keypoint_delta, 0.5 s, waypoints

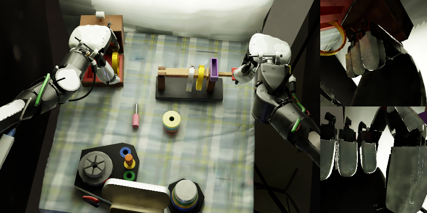R 195 906 531, -64 67 38, -52 -1 -85, 0, tips 42 83 63, 45 58 67, 27 75 4, 41 71 -10, 53 70 -27. L -122 967 589, 56 83 6, 0 -7 100, 69, tips 15 -119 84, 16 -24 86, 19 -74 17, 37 -73 8, 51 -74 -6. Camera 1016, 0 90 43, 100 0 0

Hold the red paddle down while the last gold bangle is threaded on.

R500500500t500500500i500501500 L501476495499503480499500517t501504500i501497500r500500500
